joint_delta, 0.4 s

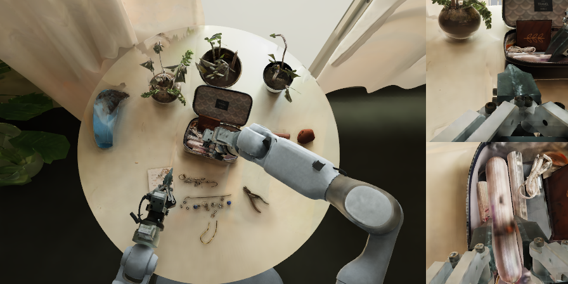R joints 34 77 -94 76 80 -27 -22, 516 128 35, 6 46 -88, 99 -11 0, 22. L joints 100 -69 -30 -128 -15 10 -4, 416 225 98, 95 -12 -27, -13 -99 -1, 0. Camera 269 71 1353, 20 3 -98, 15 -99 0

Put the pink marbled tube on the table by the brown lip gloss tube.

R560456505547502481465478
